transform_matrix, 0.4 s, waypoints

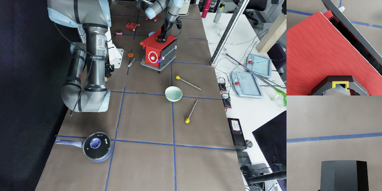R 48 -279 74, -2 -20 -98, -100 10 0, 66. L 483 -17 254, -27 -5 -96, 15 -99 1, 83. Camera 404 -1125 1024, -3 57 -82, 100 7 1
right matrix: -0.095 -0.995 -0.019 0.048 -0.975 0.097 -0.201 -0.279 0.202 -0.001 -0.979 0.074; gripper: 0.066
left matrix: 0.951 0.152 -0.270 0.483 0.143 -0.988 -0.053 -0.017 -0.274 0.012 -0.962 0.254; gripper: 0.083

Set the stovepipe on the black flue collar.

right matrix: -0.092 -0.996 -0.017 0.048 -0.975 0.094 -0.203 -0.280 0.204 -0.002 -0.979 0.080; gripper: 0.025
left gripper: 0.042
